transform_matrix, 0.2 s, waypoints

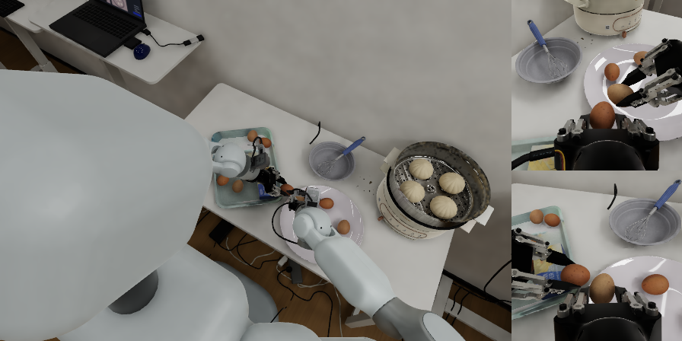R 494 -83 89, 54 31 -78, 38 -92 -9, 42. L 501 -26 90, 36 -53 -77, -83 -55 -1, 43. Camera 31 -186 1071, 42 26 -87, 53 -85 0
right matrix: 0.749 0.381 0.542 0.494 0.247 -0.920 0.305 -0.083 0.615 -0.094 -0.783 0.089; gripper: 0.042
left matrix: 0.419 -0.834 0.358 0.501 -0.645 -0.551 -0.529 -0.026 0.639 -0.009 -0.769 0.090; gripper: 0.043

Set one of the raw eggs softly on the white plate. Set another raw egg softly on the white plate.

right matrix: 0.726 0.408 0.553 0.527 0.304 -0.912 0.274 -0.161 0.617 -0.031 -0.786 0.090; gripper: 0.031
left matrix: 0.454 -0.804 0.383 0.503 -0.614 -0.594 -0.519 -0.097 0.645 0.000 -0.764 0.090; gripper: 0.033
